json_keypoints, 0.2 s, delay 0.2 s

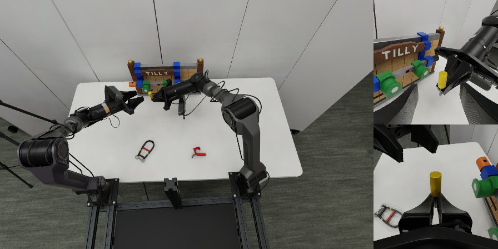R 364 70 198, 3 87 -48, 99 -8 -7, 5. L 345 137 250, 56 -80 -21, -76 -60 25, 52. Camera -171 -48 936, 47 -2 -88, -5 -100 0
{"right": {"points": [360.4, -35.3, 255.7, 351.8, 70.6, 198.5, 377.1, 68.6, 196.6]}, "left": {"points": [277.1, 233.0, 275.7, 317.6, 115.6, 259.3, 372.0, 158.8, 241.3]}}

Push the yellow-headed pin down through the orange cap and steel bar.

{"right": {"points": [358.7, -25.8, 259.4, 353.6, 83.0, 207.9, 373.2, 80.7, 205.0]}, "left": {"points": [277.0, 232.9, 275.8, 317.3, 115.5, 259.2, 371.9, 158.8, 241.2]}}
